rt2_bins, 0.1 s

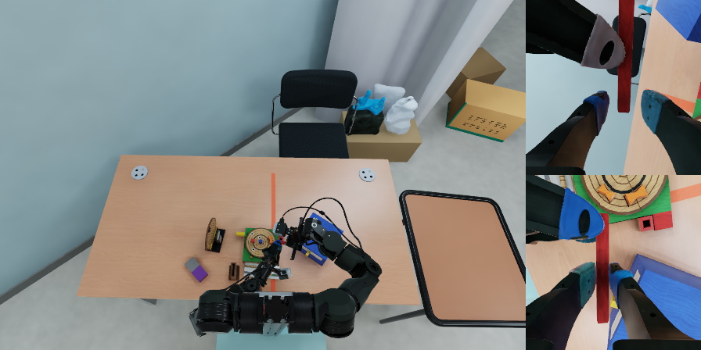R 277 -64 182, 6 34 -94, 97 -26 -4, 9. L 276 -26 163, 87 -50 -2, -11 -15 -98, 25. Camera -84 30 1320, 51 1 -86, 1 -100 0

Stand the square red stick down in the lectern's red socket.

0 128 128 128 128 128 128 255 128 128 128 128 128 128 255
